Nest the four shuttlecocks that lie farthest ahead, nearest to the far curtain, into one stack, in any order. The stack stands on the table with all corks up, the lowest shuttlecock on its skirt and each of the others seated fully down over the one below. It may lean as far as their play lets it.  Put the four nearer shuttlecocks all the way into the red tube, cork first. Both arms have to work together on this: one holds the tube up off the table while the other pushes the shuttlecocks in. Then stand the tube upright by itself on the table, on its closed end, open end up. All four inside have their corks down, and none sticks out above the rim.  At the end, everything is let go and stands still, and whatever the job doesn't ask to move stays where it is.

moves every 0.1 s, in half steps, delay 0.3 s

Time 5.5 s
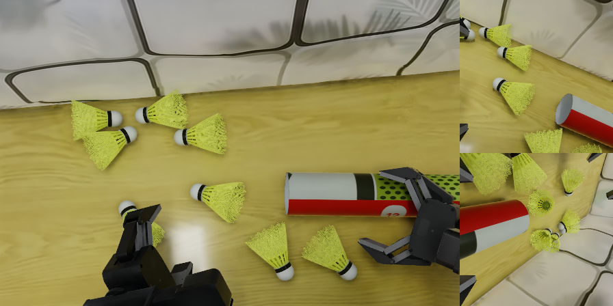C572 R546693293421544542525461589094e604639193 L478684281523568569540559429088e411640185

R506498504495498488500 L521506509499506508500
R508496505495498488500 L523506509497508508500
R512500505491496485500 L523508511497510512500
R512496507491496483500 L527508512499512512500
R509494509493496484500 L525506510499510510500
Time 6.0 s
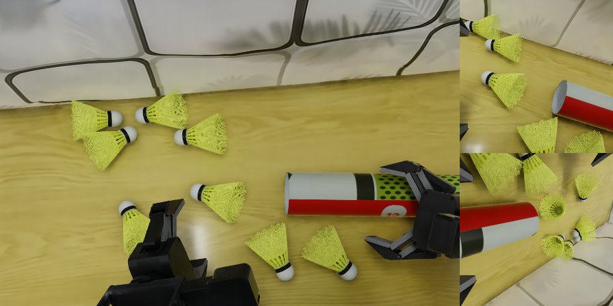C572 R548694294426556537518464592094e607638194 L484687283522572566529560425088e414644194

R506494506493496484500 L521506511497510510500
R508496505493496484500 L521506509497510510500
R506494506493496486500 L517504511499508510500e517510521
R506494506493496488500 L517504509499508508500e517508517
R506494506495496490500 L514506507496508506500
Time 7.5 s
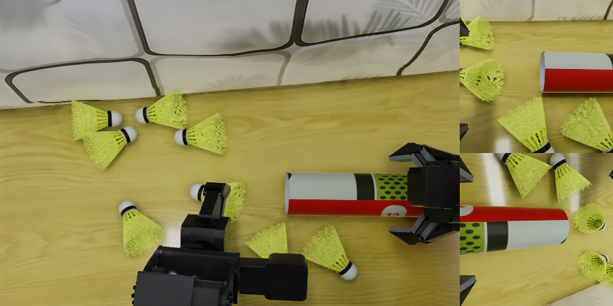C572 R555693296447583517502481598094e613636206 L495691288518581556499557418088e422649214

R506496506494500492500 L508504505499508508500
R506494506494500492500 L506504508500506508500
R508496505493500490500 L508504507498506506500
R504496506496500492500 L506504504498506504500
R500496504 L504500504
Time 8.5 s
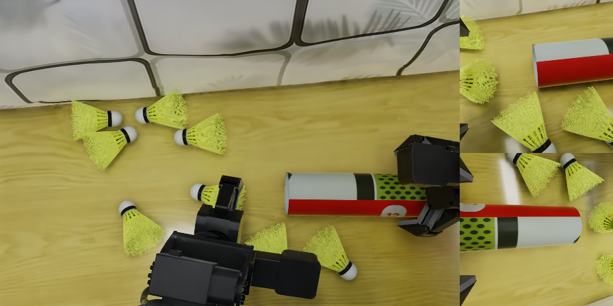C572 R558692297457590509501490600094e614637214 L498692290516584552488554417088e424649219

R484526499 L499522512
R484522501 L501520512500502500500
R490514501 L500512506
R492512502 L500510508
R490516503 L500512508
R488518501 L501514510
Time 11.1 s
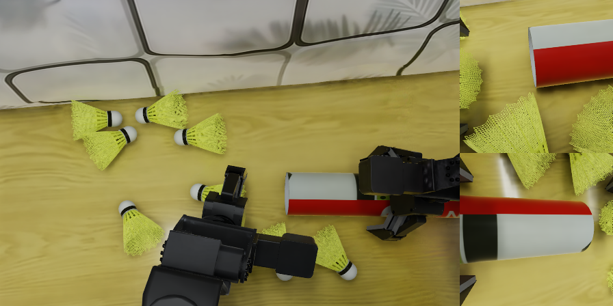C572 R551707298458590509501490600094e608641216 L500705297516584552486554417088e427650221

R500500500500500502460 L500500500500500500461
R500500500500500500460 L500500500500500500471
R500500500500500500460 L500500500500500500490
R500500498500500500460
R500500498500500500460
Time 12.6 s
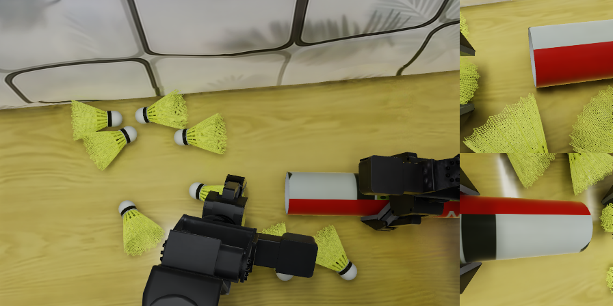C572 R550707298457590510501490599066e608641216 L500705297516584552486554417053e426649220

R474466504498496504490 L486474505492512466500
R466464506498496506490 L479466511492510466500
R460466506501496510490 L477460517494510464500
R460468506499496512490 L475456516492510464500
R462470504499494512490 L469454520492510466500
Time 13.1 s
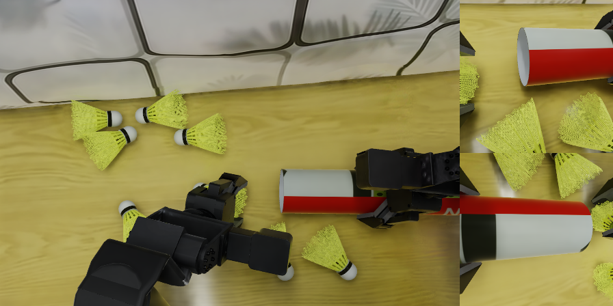C572 R547702298456589508500492600066e608642218 L500701297539580545491552415052e417646217

R468474506501496510490 L473462518494508474500
R476480503500496508490 L475472516495504482500
R478484503498496506490 L483474509495504484500
R480484505498496506490 L483474509497504484500
R486490503 L486484507497504490500
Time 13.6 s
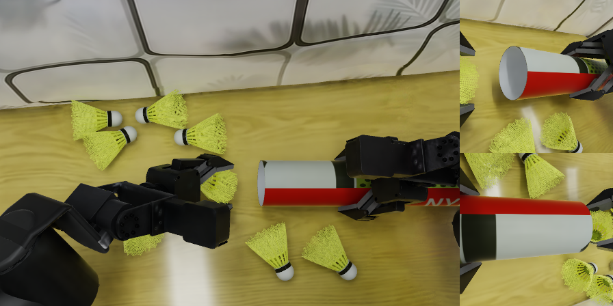C572 R538694300447585505497492600066e605644220 L496690300567567534498547412052e407639215

R488492503500498504490 L486486507497504490500
R484488503 L488478507497504486500
R482486503500498506490 L481474509497504486500
R482484503500498506490 L483474509497504484500
R486488503500498504490 L485480509497502488500
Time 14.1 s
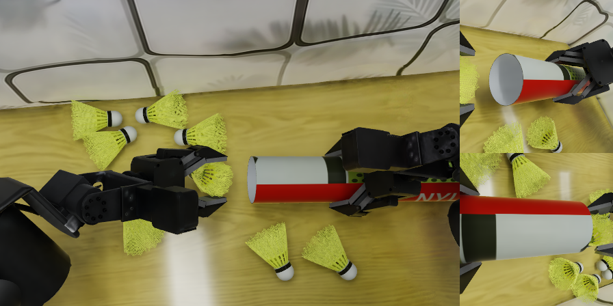C572 R535692300444583503496493600066e604644222 L494685301575559529500544410052e405637215

R486488505500498504490 L486482507497502490500
R484486503498498506490 L488476505497504486500
R484486503498498506490 L484474507497504486500
R484486505500498506490 L482474507497504486500
R486488505500498506490 L486476507497504486500
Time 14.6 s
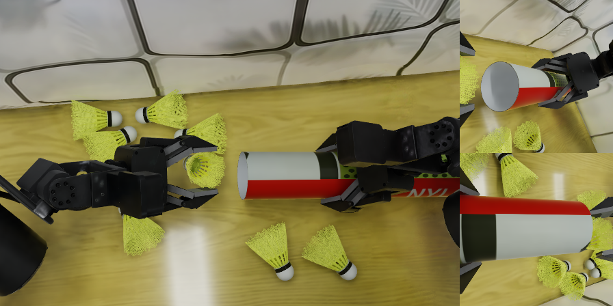C572 R531689301440580502494493600066e602645223 L492678302583549525502542409052e403636216

R486488505500498506490 L486476507497504486500
R486486507500498506490 L488472505497504486500
R486484507498496506490 L488472505497504486500
R488484507498498506490 L490472505497504484500e512510501
R488484507500498504490 L490474507499504486500e512512501
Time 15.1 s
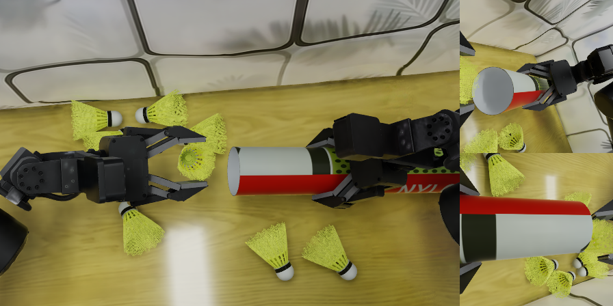C572 R527686302436577501493494600066e600646225 L489672303590538520504538408052e404636217

R483476509500496508490 L484458505497506476500
R477466515499496514490 L478442505496510466500
R483462521499496516490 L476436507496510462500
R491460523501496516490 L478436507496508462500
R501462524501498514490 L480438503496510464500
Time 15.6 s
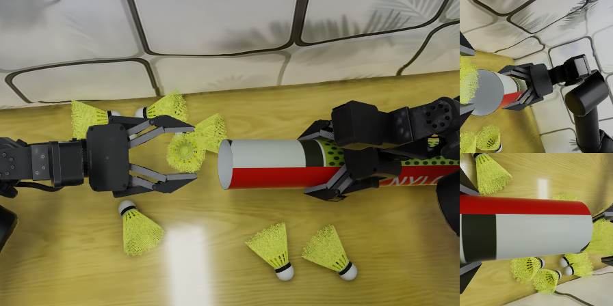C572 R522681304430572497490495599066e598647228 L485661303598518512505534406052e407638219

R507462524501498514490 L480440501498510464500
R513464523501498516490 L482442503498510462500
R517466523501498516490 L486446501498512462500
R513470519501496514490 L488448499498512462500
R505470518501496514490 L488448499498510462500
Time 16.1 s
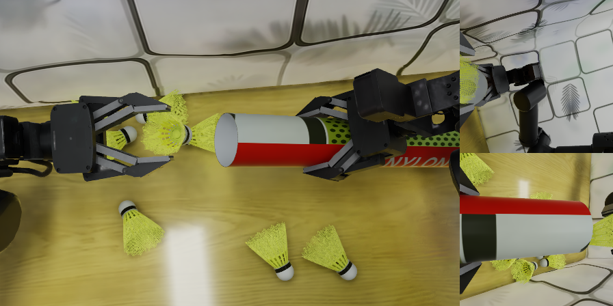C572 R522672308422562495488493599066e596647231 L480646303599487503507529404052e411641222

R501482510500498508490 L492464499498508472500e533516508
R502494506e512492507 L498478498499506482500e524512506
Re516492505 L496484500499504484500
L498488498499504488500
L500488500499504488500
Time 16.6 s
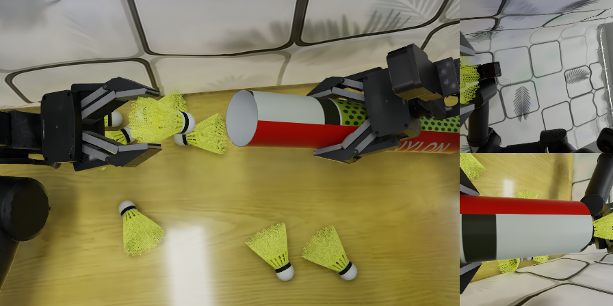C572 R524666312416553493487492599066e596646234 L478634303590457495506525403052e420645225

L498486500499504490500
L500492500500504494500
L500492498502502496500
L502490500502502494500
L502490498500504492500e499496508
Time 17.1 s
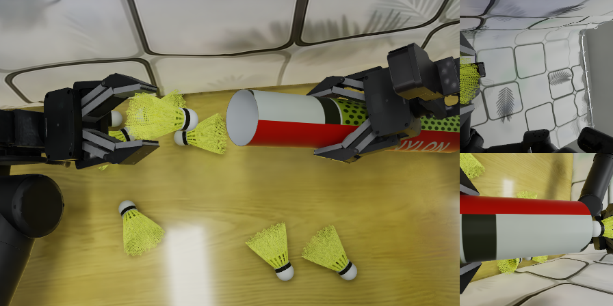C572 R524666312416554493486492599066e598646234 L477631302586449493506523403052e423646226

L504490498500504492500e497496508
L504492498500504494500
L504490500501504492500
Re510494501 L504490500501504492500
Re510494501 L504490500500502492500
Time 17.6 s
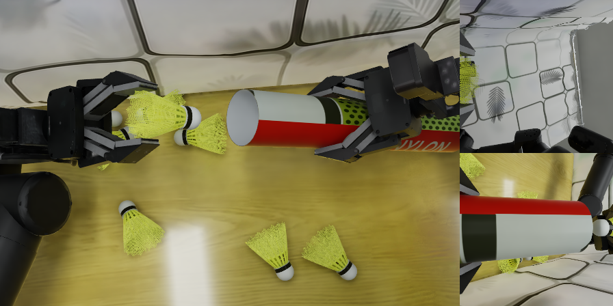C572 R524666312416554493486492599066e598645235 L477629302582443491505523403052e423646227

L504490498500502494500
L504492498500504494500
L502496498
Le492494504
Le490494505
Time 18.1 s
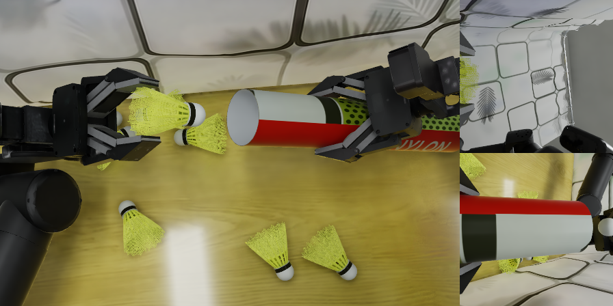C572 R524666312416554493486492599066e599645235 L478627302577438489504523403052e425647228

hold
hold
hold
hold
hold
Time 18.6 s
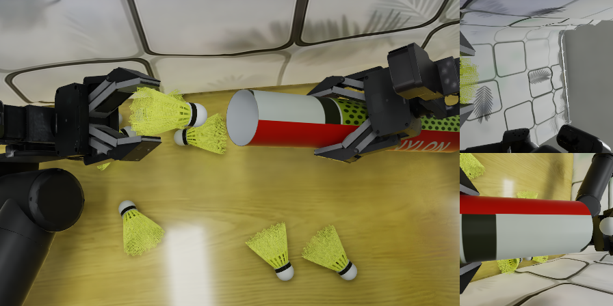C572 R524666312416554493486492599066e599645235 L478626302577437488504523403052e425647228

hold
hold
L510504503
L520512505
L528516504
L528516504
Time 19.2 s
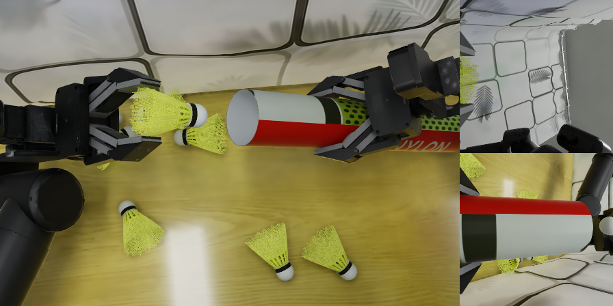C572 R524666312416554493486492599066e599645235 L479627302577438488504523403052e426647229

L526514504500500502500
L526514504
L524514504
L526514504
L526516502e511496517
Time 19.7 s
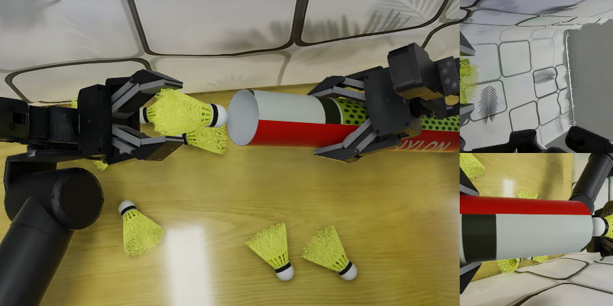C572 R524666312416554493486492599066e599645235 L484630303578438488504523403052e429648231

L526514502e509496517
L518510501
L514508503
L516510503
L520510503
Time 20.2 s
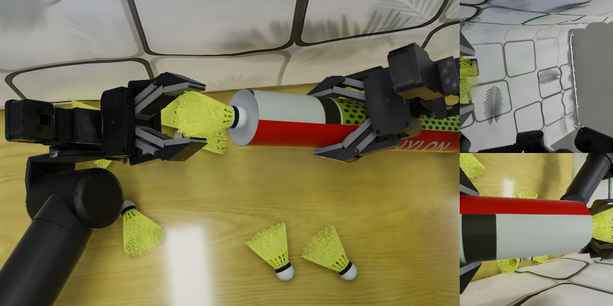C572 R524666312416554493486492599066e599645235 L490634304578438488504523403052e433647234

L518508501e505494514
L516508501e501494516
L514510501
L510508501
L510504501
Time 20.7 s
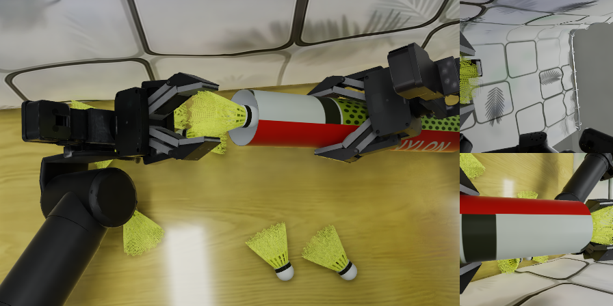C572 R524666312416554493486492599066e599645235 L494636305577438489504523403052e436647236

L510504501
L512504499
L512506499
L512506499e499492514
L510506501e497492516
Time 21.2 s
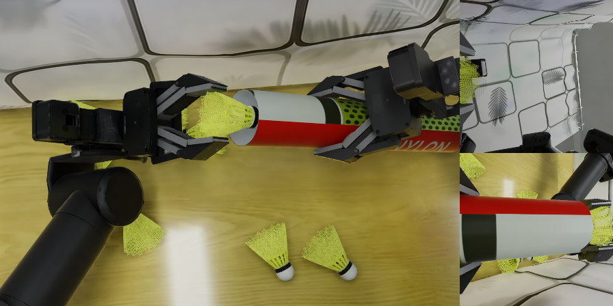C572 R524666312416554493486492599066e599645235 L496637305578438489504523403052e437647238

L512508499
L510506499
L512504499
L510504501
L510506501
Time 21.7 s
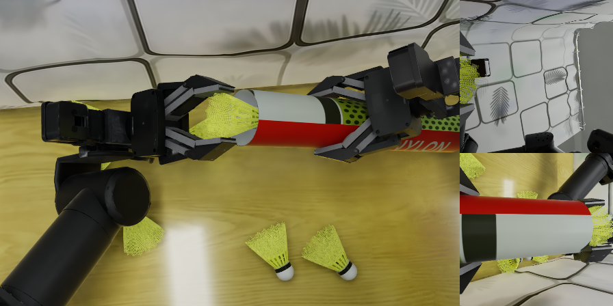C572 R524666312416554493486492599066e599645235 L498639306578438489504523403052e438646240

L508504500
L506500500e497494508
Le495494508
hold
hold
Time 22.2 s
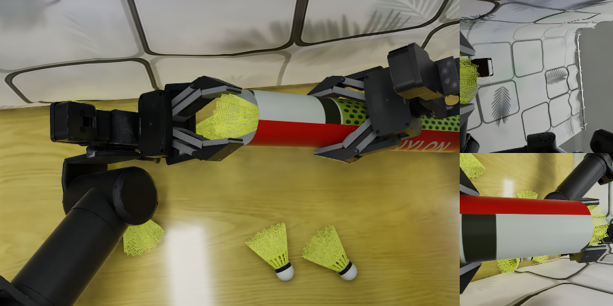C572 R524666312416554493486492599066e599645235 L500640306577437489504523403052e440646241

hold
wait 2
L500502500500500500536
L500502500500500500536
L500500500500500500526
L500498500500500500509
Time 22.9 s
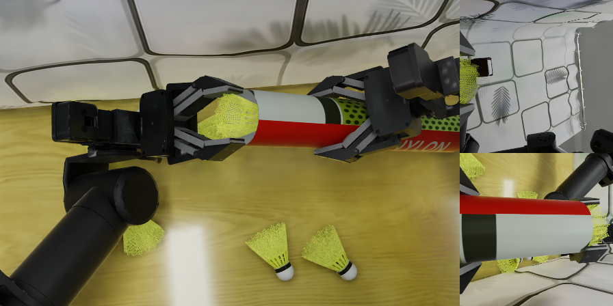C572 R524666312416554493486492599066e599645235 L500640306578438488504523403062e439645242

hold
hold
hold
hold
hold
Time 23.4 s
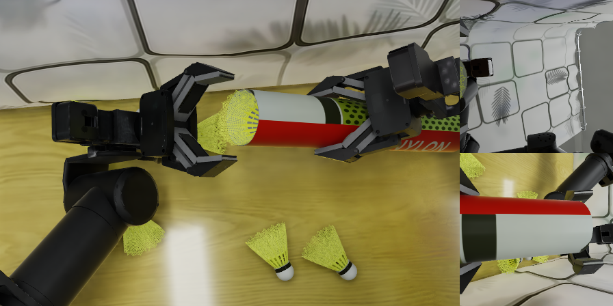C572 R524666312416554493486492599066e599645235 L500640306578438489504523403088e439645242

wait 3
L490502497504500506500
L478504495509500509500
L476504499509500509500
L480506497511500511500
L478510493515500515500
L473514492517498517500
L482510495511498511500
L484512493511498513500
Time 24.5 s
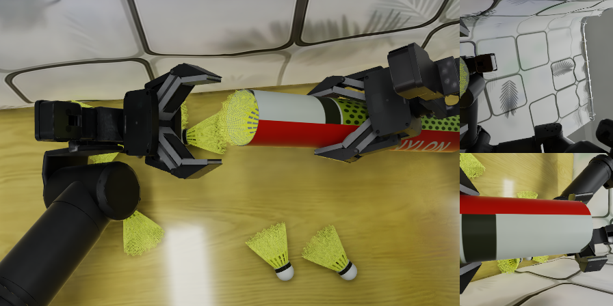C572 R524666312416554493486492599066e599645235 L495641304583448483500532405088e434643243

L483518489515500517500e474486508
L477518489517498517500e473484510
L487514491511500511500
L489518489509500513500
L491522487513500515500
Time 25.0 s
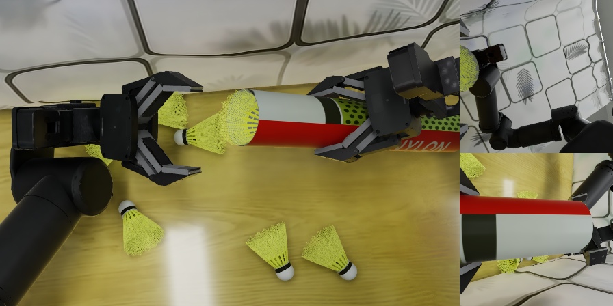C572 R524666312416554493486492599066e599645235 L490645302590461478497544410088e429641243

L485522487515498517500
L491518489511498513500
L491518489511498511500
L495522484515498513500
L493526484515498517500
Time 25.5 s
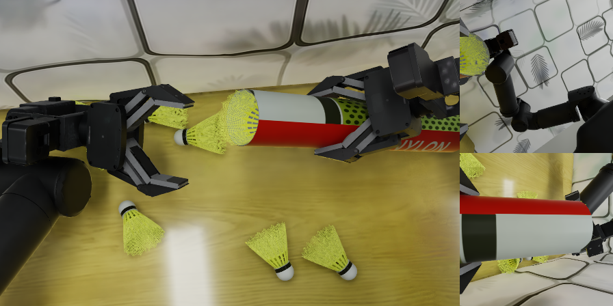C572 R524666312416554493486492599066e599645235 L487649299594475476492552415088e425639244

L493520488511498513500e478486503
L497518488511500513500e480486505
L499526484511500517500
L497526484513498515500
L497520486511500511500
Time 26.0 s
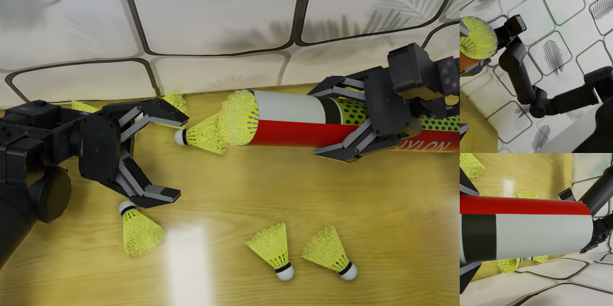C572 R524666312416554493486492599066e599645235 L487655295596490475486560422088e420637243

L501520488511500513500
L503524488513500515500
L501524488513498515500
L503518490511498513500
L503520488511500513500
